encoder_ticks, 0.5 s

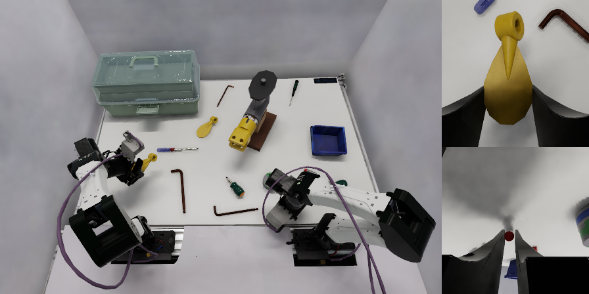R joints 50 67 30 -53 9 -84, 139 -233 28, 12 -10 -99, 71 70 1, 11. L joints 31 69 43 -48 42 68, 235 344 101, 53 -46 -72, -67 -74 -2, 52. Camera -167 25 946, 50 2 -87, -1 -100 -2
2615,2806,2386,1444,2146,1088,11,2406,2832,2534,1506,2528,2826,52

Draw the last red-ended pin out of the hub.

2619,2828,2383,1454,2177,1079,0,2463,2901,2413,1633,2466,2899,11
